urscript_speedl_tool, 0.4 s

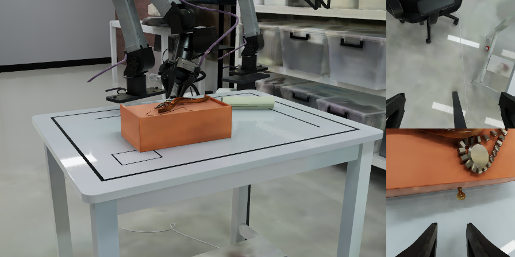R -53 281 1195, -17 77 -62, -88 -40 -25, 27. L 473 51 1682, 34 89 -31, -67 -1 -74, 90. Camera 357, 0 30 95, 100 0 0

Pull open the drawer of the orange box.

speedl(in_tool([-0.001, 0.002, 0.000, 0.00, -0.01, -0.02]), a=5) # right
rq_move(177) # right
speedl(in_tool([0.000, 0.000, 0.000, 0.00, 0.00, 0.00]), a=5) # left
rq_move(0) # left
